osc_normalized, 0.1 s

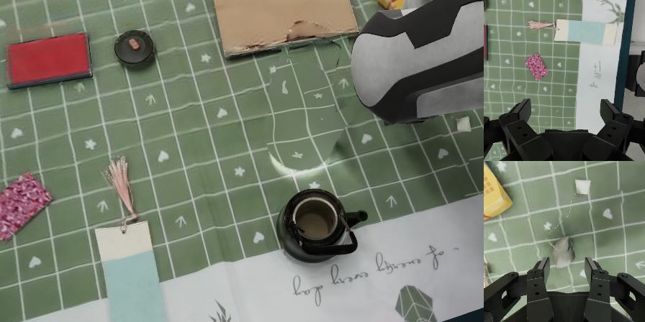R 418 -302 63, 0 0 -100, -98 19 0, 44. L 334 248 312, 0 -2 -100, -100 -3 0, 85. Camera 120 10 783, 35 -10 -93, -29 -96 0

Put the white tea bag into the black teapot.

[0.001, 0.001, -0.014, 0.000, 0.000, 0.000, -0.03, 0.000, 0.000, 0.000, 0.000, 0.000, 0.000, -1.00]
